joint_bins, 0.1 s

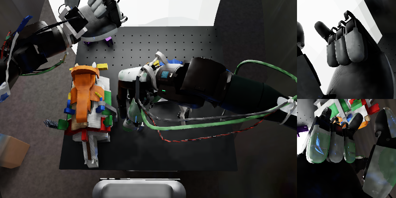R joints 0 -78 52 -17 -43 2, 317 72 163, -55 69 -46, -81 -33 48, 24, tips 40 96 68, 43 50 76, 23 76 1, 39 72 -12, 53 71 -25. L joints 16 -61 80 -104 29 -21, 585 122 348, 83 -2 56, 34 -77 -54, 22, tips 33 -96 75, 36 -52 82, 15 -76 10, 30 -76 -4, 44 -76 -15. Camera 144 0 700, 39 3 -92, 2 -100 -3

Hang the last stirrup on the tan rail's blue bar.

128 131 125 130 134 106 79 128 128 128 128 128 128 128 128 128 128 128 128 128 128 128 128 128 128 128 128 128 74 128 128 128 128 128 128 128 128 128 128 128 128 128 128 128
